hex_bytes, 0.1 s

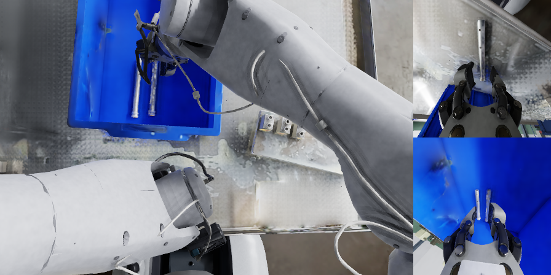R -75 630 206, -37 93 5, 93 37 -5, 25. L -31 674 -54, 0 100 0, -90 0 -44, 33. Camera 694, 5 100 8, 100 -5 0

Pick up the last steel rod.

7FF7CB788800800800C8A8057FE816800800800C4B
